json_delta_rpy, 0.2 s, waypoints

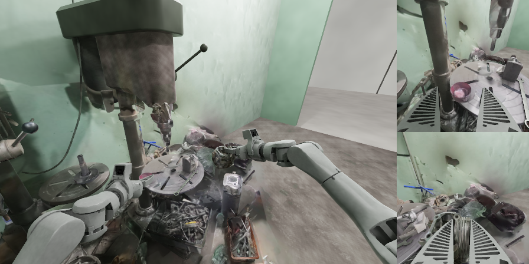R 767 -148 106, 80 39 -45, 43 -90 -2, 35. L 594 276 59, 91 0 -42, 0 -100 0, 94. Base. Camera 29 25 545, 91 -1 -42, 0 -100 1

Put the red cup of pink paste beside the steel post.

{"right": {"rotation": {"roll": 0.1, "pitch": 0.1, "yaw": 0.0}, "grip": 0.00}, "left": {"position": {"x": 1.5, "y": 0.3, "z": -4.9}, "rotation": {"roll": 0.0, "pitch": 0.5, "yaw": 0.1}, "grip": 0.79}}
